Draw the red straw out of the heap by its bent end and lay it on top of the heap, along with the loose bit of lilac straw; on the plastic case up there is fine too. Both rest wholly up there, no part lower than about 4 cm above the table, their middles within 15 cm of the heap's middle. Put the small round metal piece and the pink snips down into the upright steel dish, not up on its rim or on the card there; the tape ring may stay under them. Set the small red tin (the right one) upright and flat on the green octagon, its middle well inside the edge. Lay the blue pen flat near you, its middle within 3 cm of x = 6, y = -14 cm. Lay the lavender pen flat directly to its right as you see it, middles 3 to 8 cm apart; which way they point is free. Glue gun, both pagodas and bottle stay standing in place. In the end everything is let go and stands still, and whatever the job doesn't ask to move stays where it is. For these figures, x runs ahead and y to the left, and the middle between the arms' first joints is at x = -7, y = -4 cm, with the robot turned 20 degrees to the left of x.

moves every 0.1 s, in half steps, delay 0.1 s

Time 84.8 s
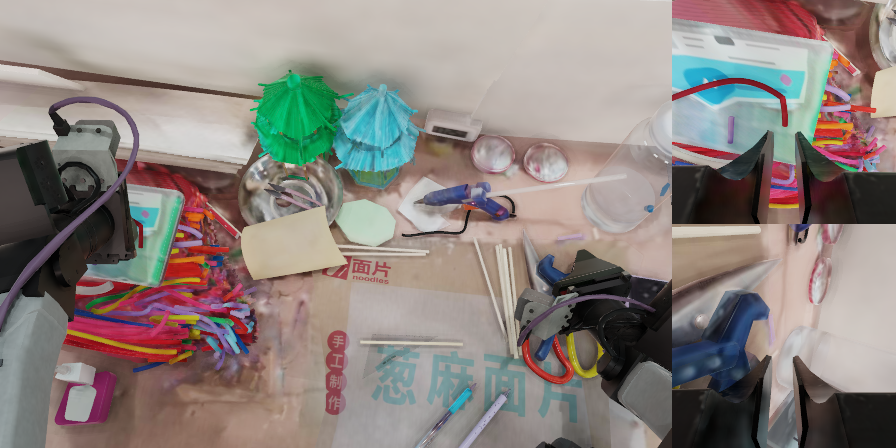C567 R590690321476550583496414551017 L435661320501576565600500497017

R504460515517494495500
R504462515515494494500
R504466513513496494500
R505474509509498495500
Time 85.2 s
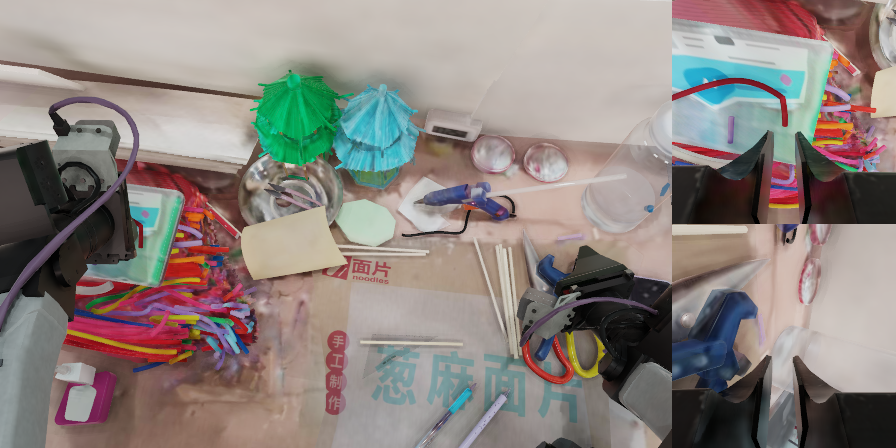C567 R590687322475546585496412547017 L435661320501576565600500497017

R505484507505498497500
R505492507
R503496505
hold
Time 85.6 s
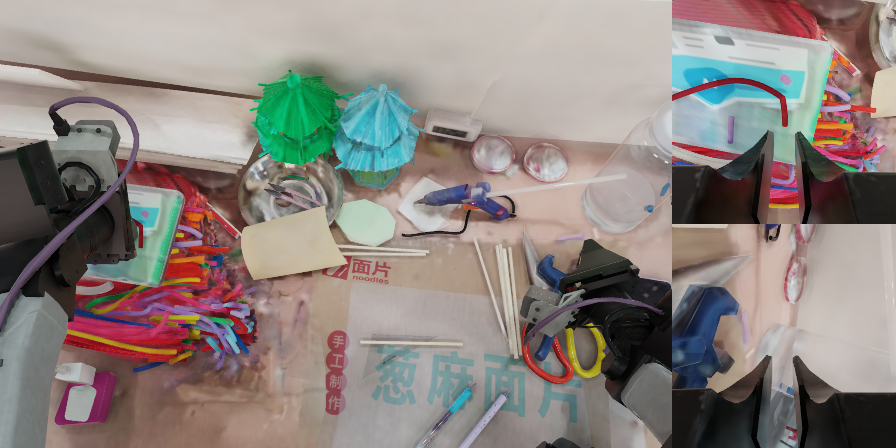C567 R591684323475544586493410544017 L435661320501576565600500497017

R498506498
R498508498
R498506498
R498506498
R498506498
R498506498
R498506498
R500506498
R500504498
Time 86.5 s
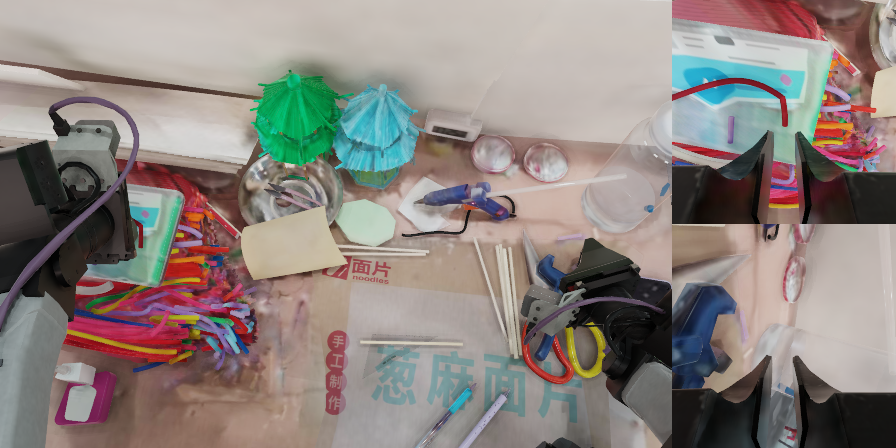C567 R591684323475544586494411544017 L435661320501576565600500497017

hold
hold
hold
hold
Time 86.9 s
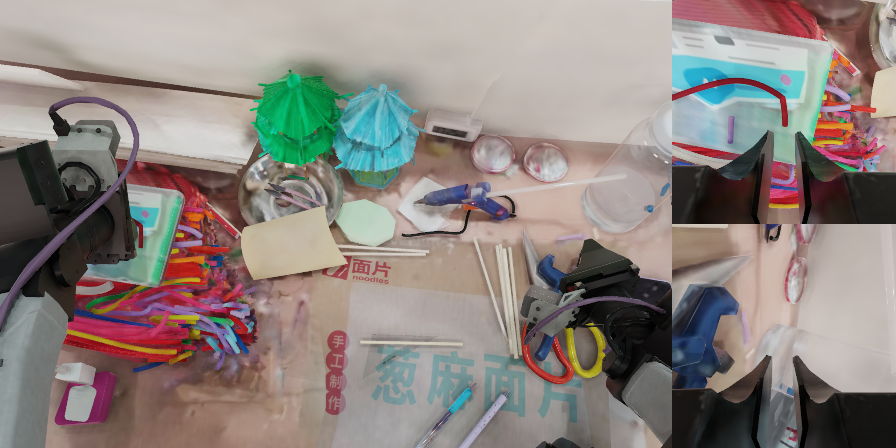C567 R590685323475545586494411545017 L435661320501576565600500497017

R497508522497500495500
R493514543493498493500
R494522566489496490500
R496524576490498488500
R504522578492502489500
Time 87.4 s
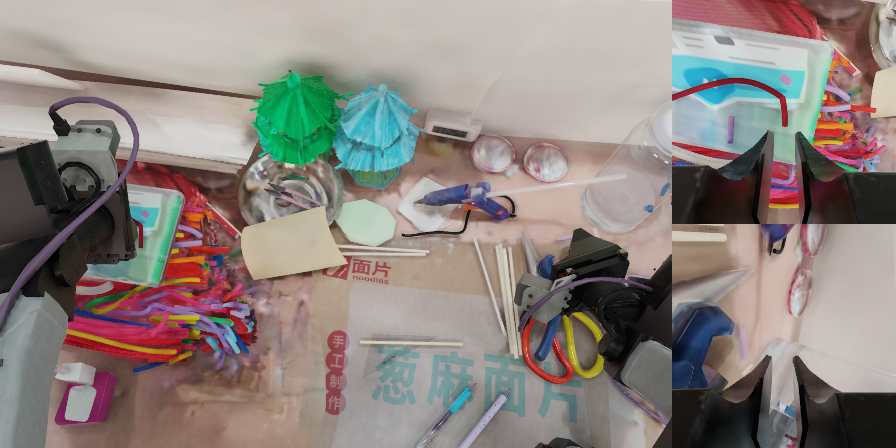C567 R588688331472550582489414550017 L435661320501576565600500497017

R507520574494506489500
R512518569495510491500
R514516567495510493500
R515516563497512495500
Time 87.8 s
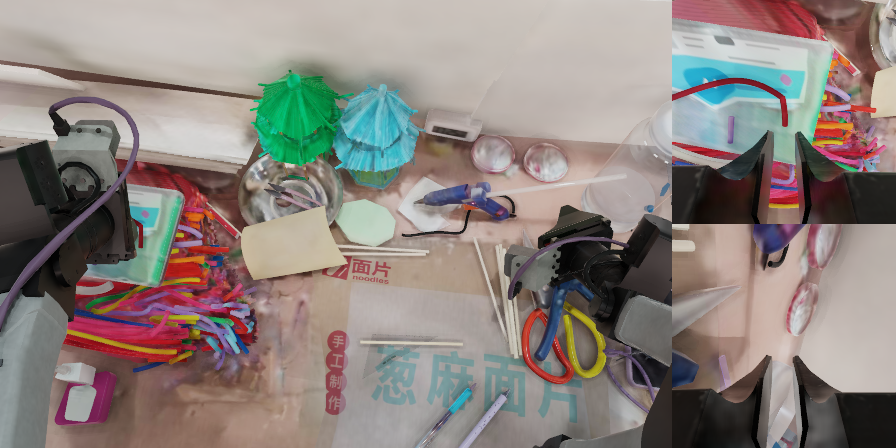C567 R588692341474556579485417554017 L435661320501576565600500497017

R515516561497512495500
R513518550496510497500
R511518546498510498500
R510512530498510500500
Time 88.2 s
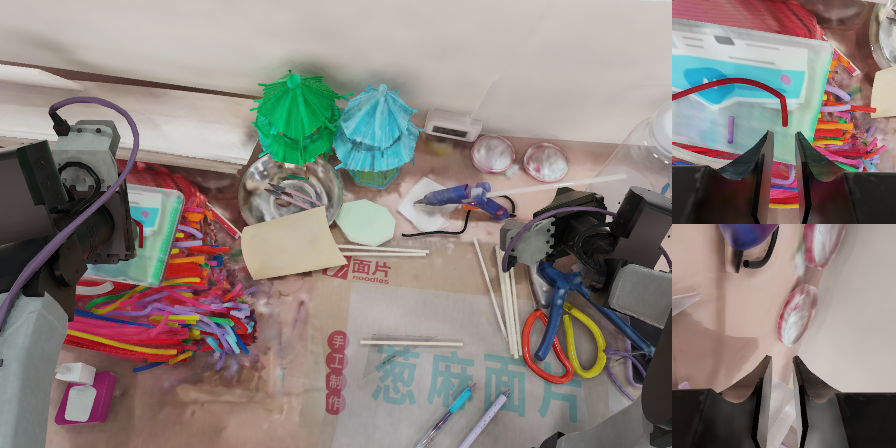C567 R590694350477558578484419556017 L435661320501576565600500497017

R504510515498508500500
R503506507500506502500
R501506504
R501506506
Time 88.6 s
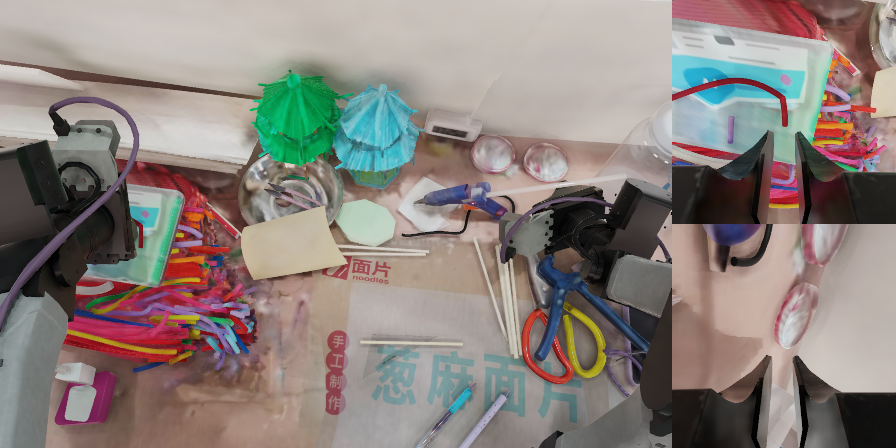C567 R590694351478559578484419557017 L435661320501576565600500497017

R501506506
R501506506
R499502504
R501496506
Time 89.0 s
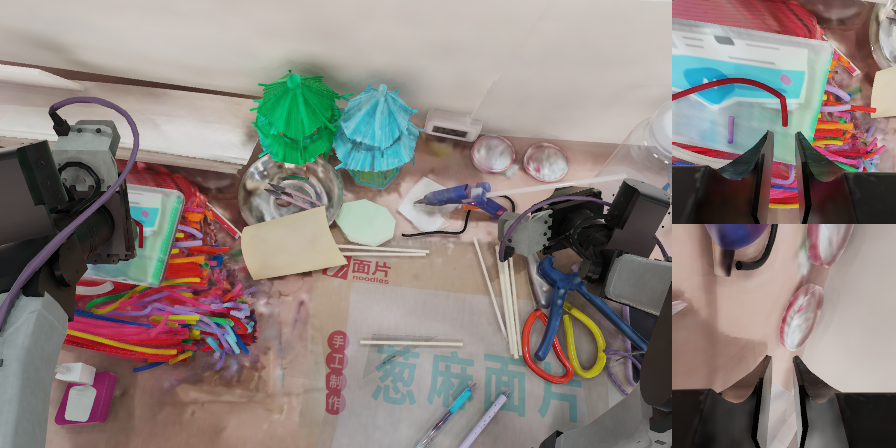C567 R590696351479560577486420558017 L435661320501576565600500497017

R501494504
R502496502
hold
hold
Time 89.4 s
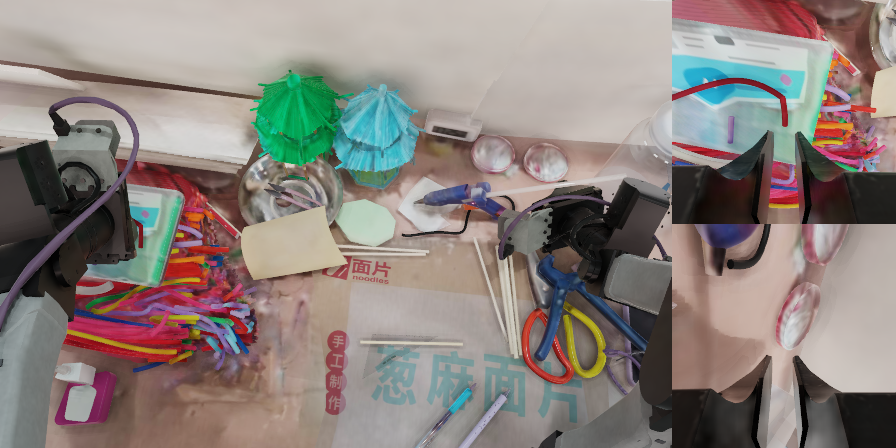C567 R590695352480559578486419557017 L435661320501576565600500497017

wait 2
R499508508498502500500
R497516518496504501500
R498520526495506503500
R500518528495508503500
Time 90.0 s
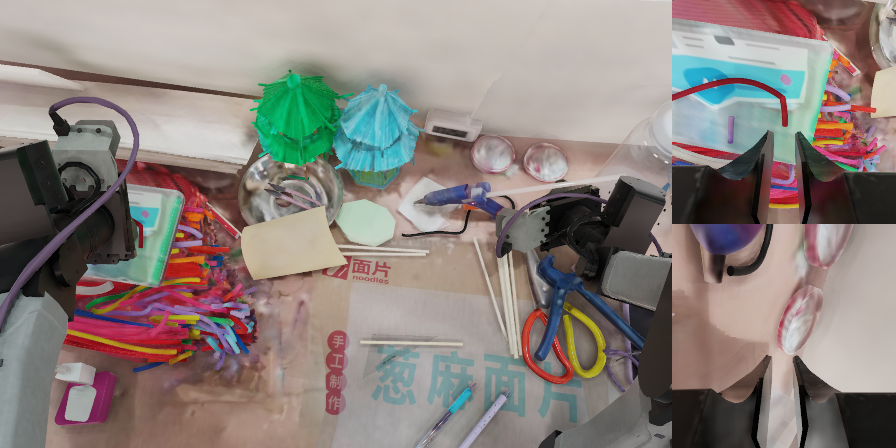C567 R589697354480560577487420559017 L435661320501576565600500497017

R502510525497508504500
R501504520498506502500
R499502518
R498502516
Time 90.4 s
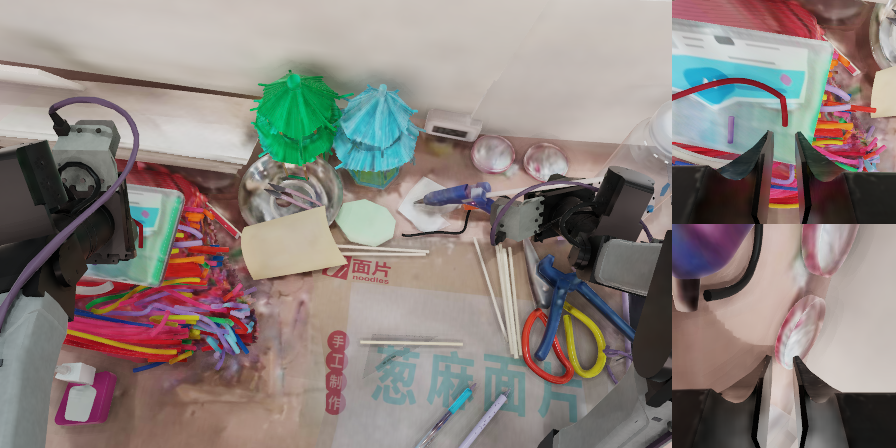C567 R589698358481560577489420559017 L435661320501576565600500497017

R499508508
R499510504
R502510500
R502512500
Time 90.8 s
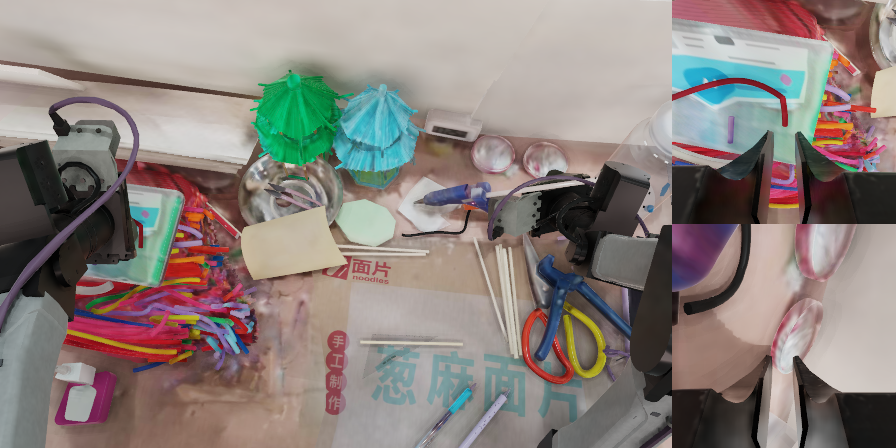C567 R589699359481560578489420559017 L435661320501576565600500497017

R500516498
R500518498
R501518496494500501495
R499516494494500501495
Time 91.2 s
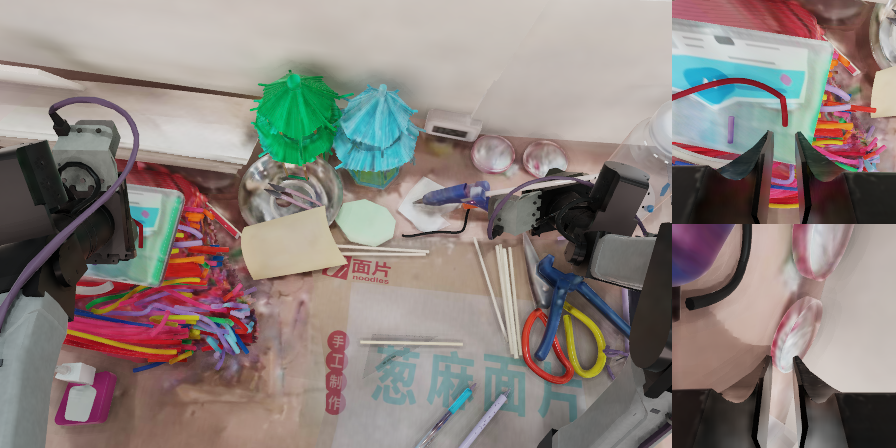C567 R589699360482559579489419558015 L435661320501576565600500497017

R499516492493500503500
R499514492494500501500
R499514492494500501500
R499514492494500501500
R499514492494500501500
R499514492494500501500
R499512492494500501500
R497512491494500501500
R497512491494500501500
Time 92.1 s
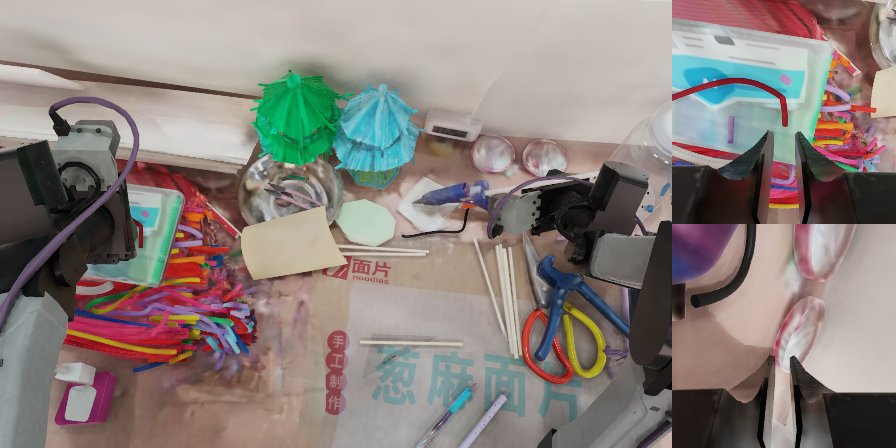C567 R589699360482559578489420558012 L435661320501576565600500497017

R497512491
R499510492
R499510494
R499508494
R499508494
R499508494498500502489
R499508494498500502489
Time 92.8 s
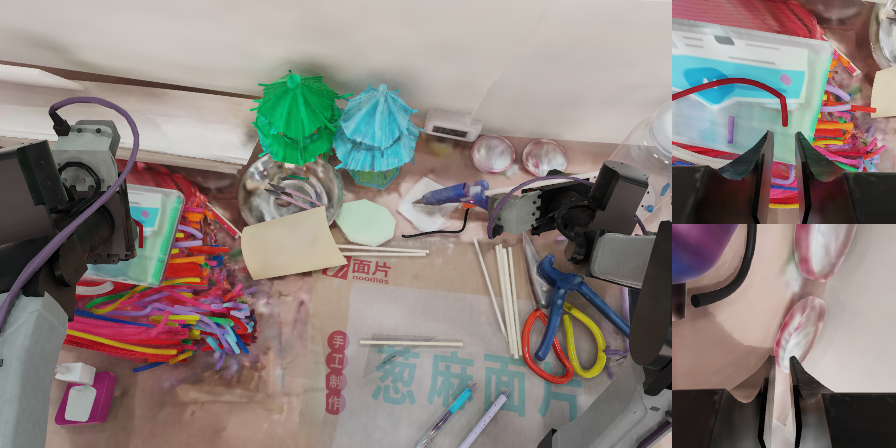C567 R589699360482560578489420559007 L435661320501576565600500497017

R499506496498500502494
R499506496498500502495
R499506496498500502495
R499506496
R499506496
R499506496
R499506496
R499506496
R497506495
R497506495
R497506495
R499506496
R499506496
R499506496
R499504496
R497506495
R497500493498500502505
R500494490
R500488486
R498484484500500502500
R499478480
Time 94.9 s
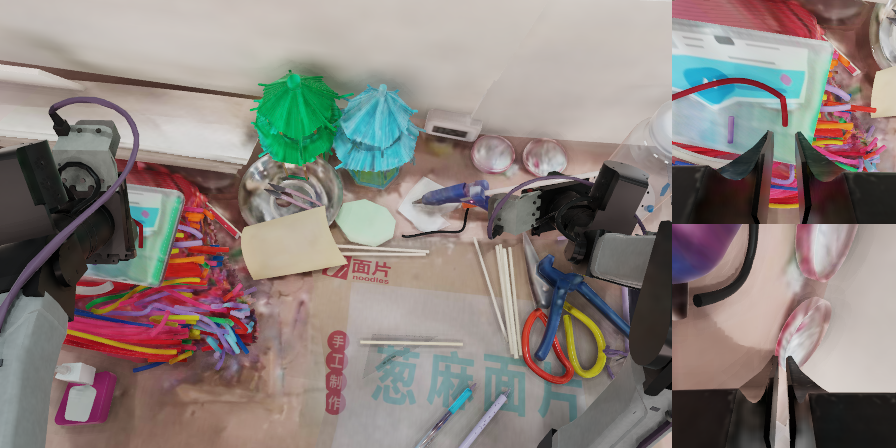C567 R589699360481560578489420559006 L435661320501576565600500497017

R501474478
R506466477502498500500
R510460477506496499500
R510456473509496497500
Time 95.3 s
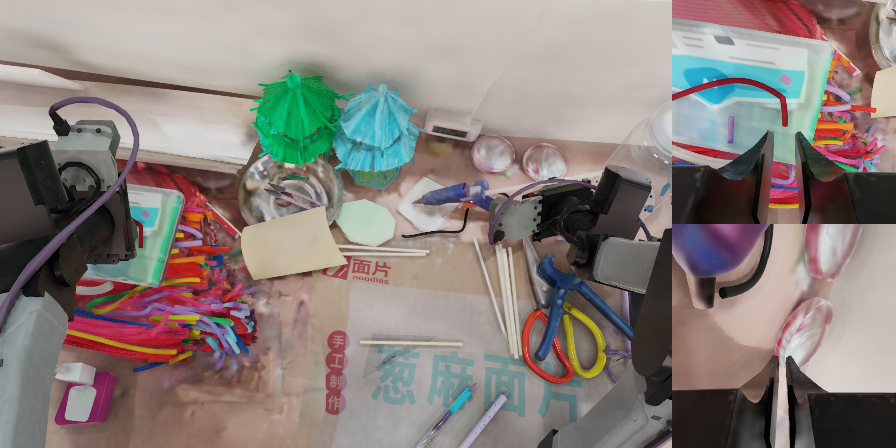C567 R589699356480562576490422561006 L435661320501576565600500497017

R508450475513494496500
R504446472515494494500
R502444472517494495500
R502438474519494495500
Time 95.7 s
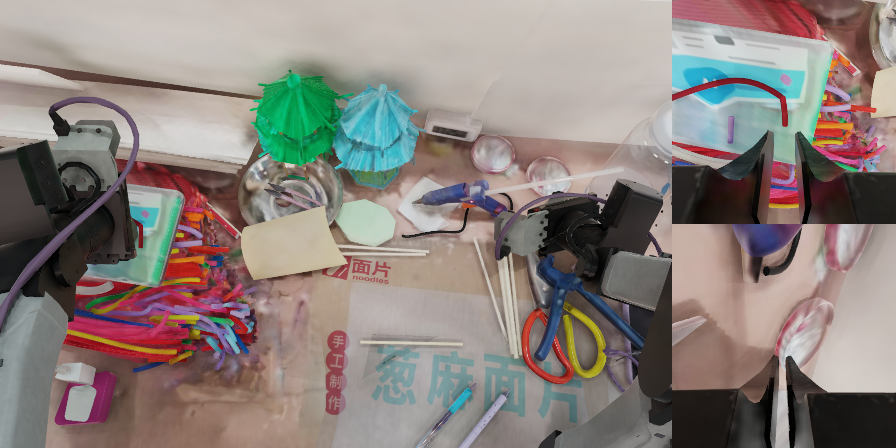C567 R589699348479564574490423563006 L435661320501576565600500497017

R501434478521494493500
R503430478523494493500
R503424478527492494500
R506420477529494496500
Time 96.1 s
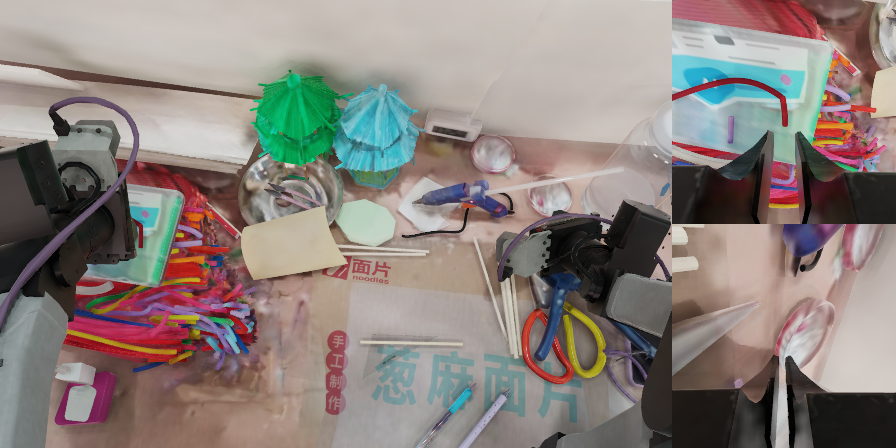C567 R588699339477565573491424565005 L435661320501576565600500497017

R508416477533492495500
R508408477537492496500
R511400479541494494500
R514394474544496492500
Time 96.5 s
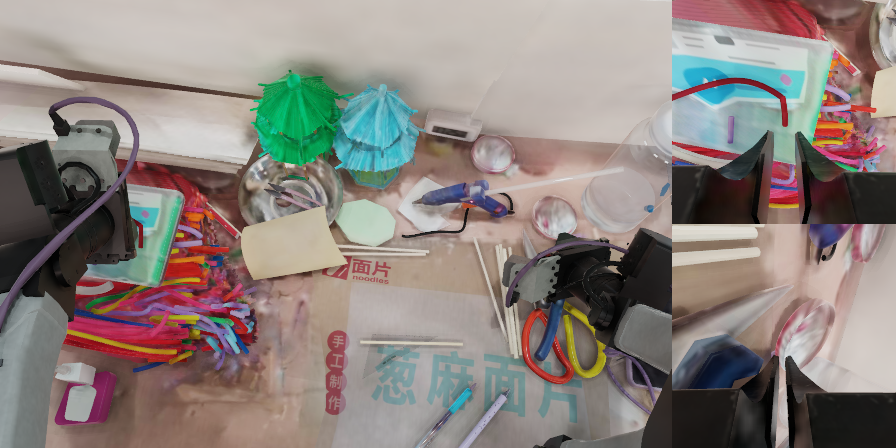C567 R589697329475562574497423563005 L435661320501576565600500497017

R517392470548496493500
R508352477554494480500
R496316487558492464500
R470308495549490459500
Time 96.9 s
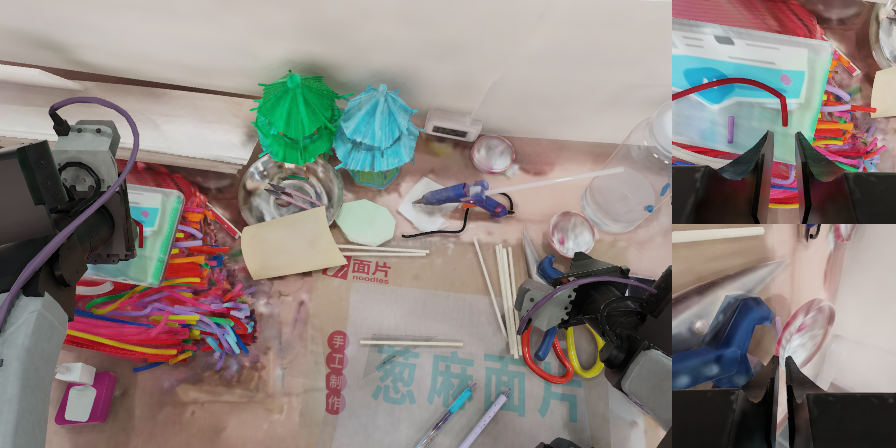C567 R590686321478552582498415553005 L435661320501576565600500497017

R451330489532490460500
R421416472497492479500
R409474462473496490500
R404508469466496495500
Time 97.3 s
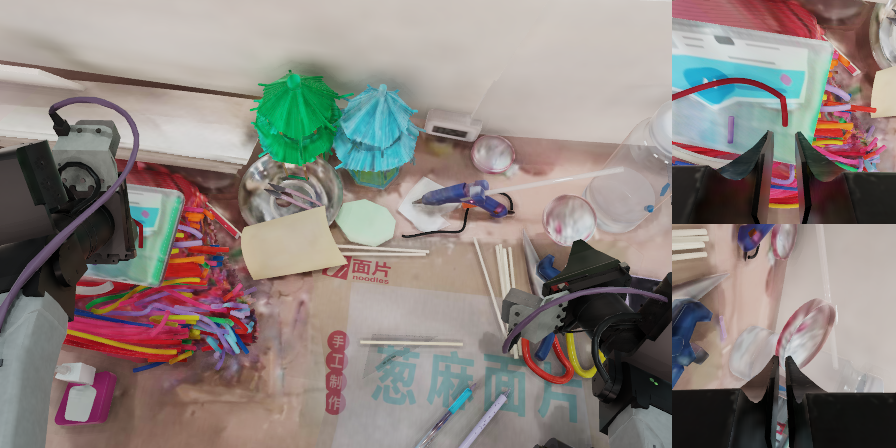C567 R575673316475553581484415551005 L435661320501576565600500497017

R408518478472498498500
R414474507497500495500
R416426536521500497500
R410396559536502501500
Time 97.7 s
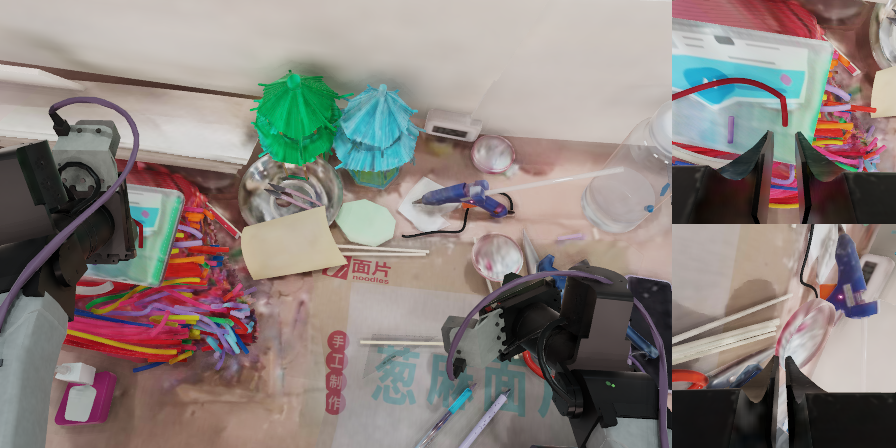C567 R555683308467571562476430568005 L435661320501576565600500497017

R405376579545502509500
R400366596552504516500
R395366607556506521500
R393370615555508525500
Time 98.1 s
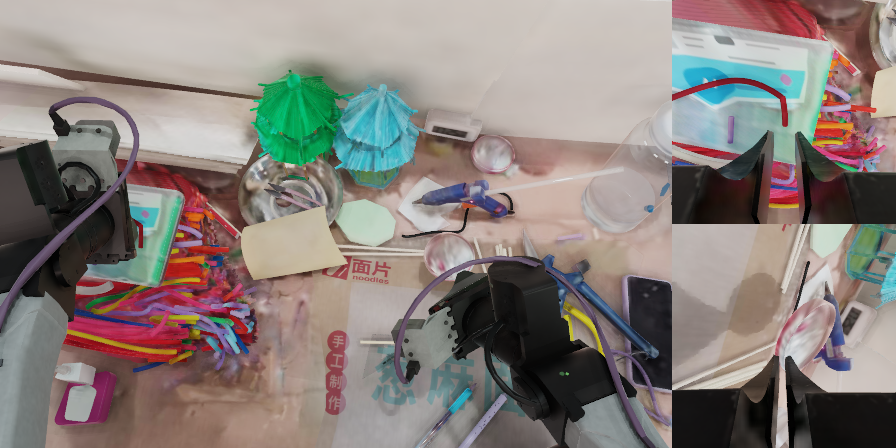C567 R540683311465574558469433567005 L435661320501576565600500497017

R391372621555506527500
R395402618545506523500
R399432608537504520500
R418464587528504514500
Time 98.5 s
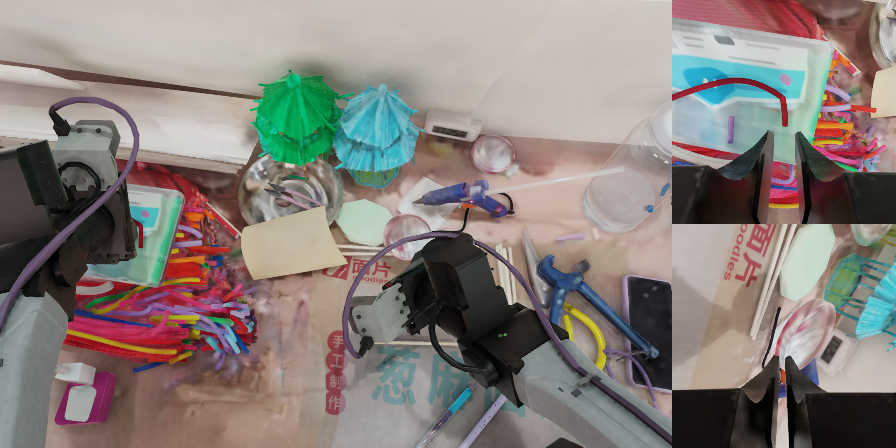C567 R527686319465575557466434567005 L435661320501576565600500497017

R437484569523504512500
R445468569530504517500
R444450574535504522500
R441434580541504524500
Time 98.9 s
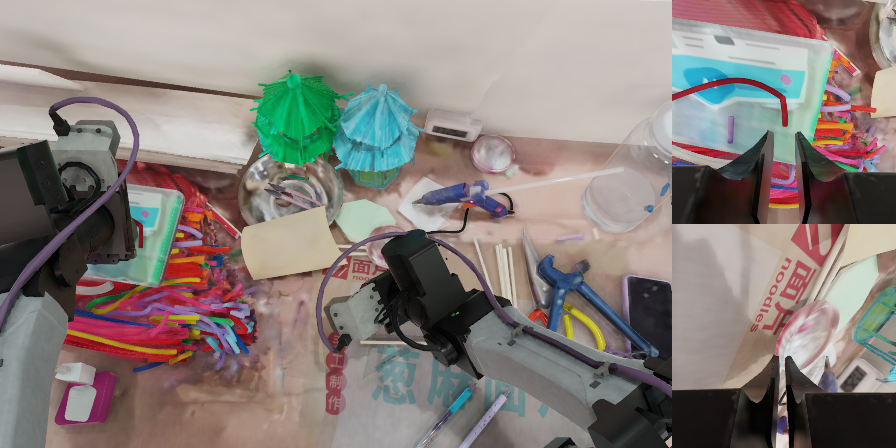C567 R523698320470580551462441571004 L435661320501576565600500497017

R442436578541504524505
R449434567537504524500
R457432558533502521500
R464432549529502521500
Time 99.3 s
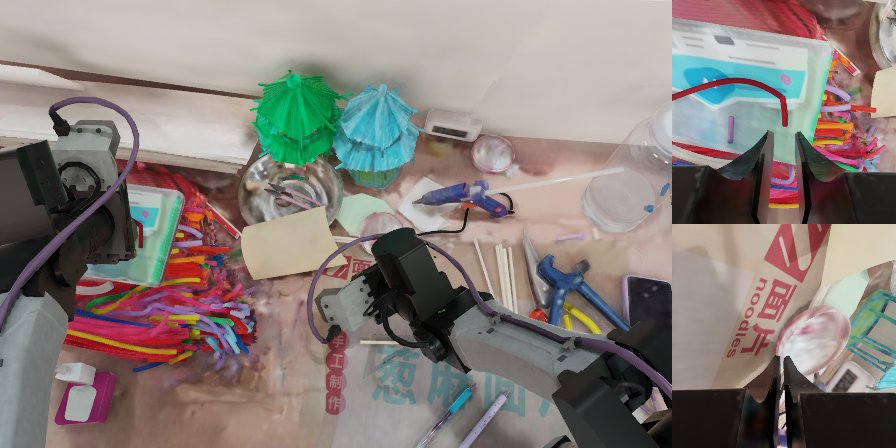C567 R521699324469577556465436568003 L435661320501576565600500497017

R465432545527500520500
R465432545527500520500
R465432545527500520500
R465432545528500518500
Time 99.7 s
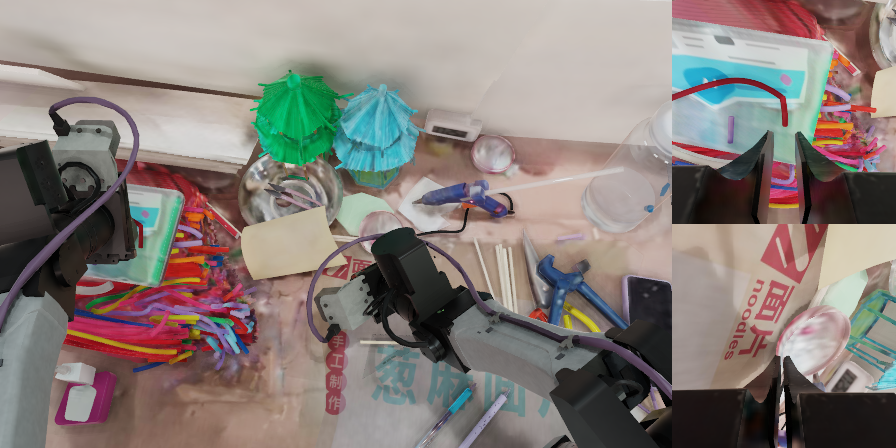C567 R520698324469576557465435568003 L435661320501576565600500497017

R467436544526500518500
R472442536524500516500
R480454527518500513500
R487466518515500508500
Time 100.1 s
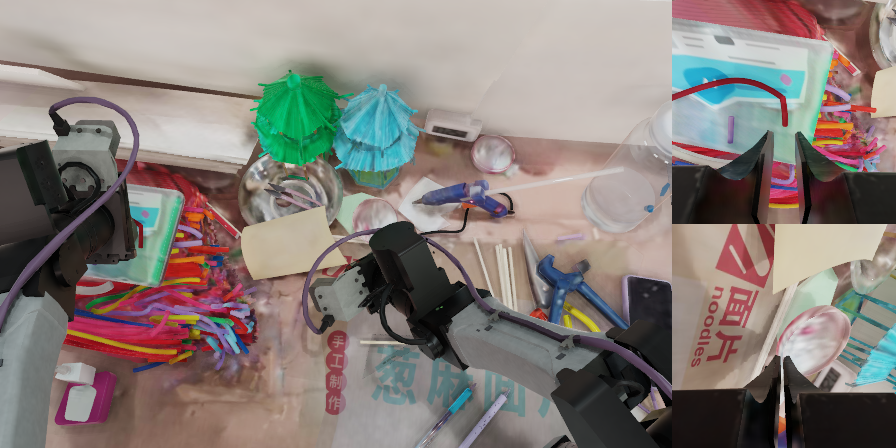C567 R517694328465571562468429563003 L435661320501576565600500497017

R492474513509500505500
R495480507508500503500
R497486504
R500494502
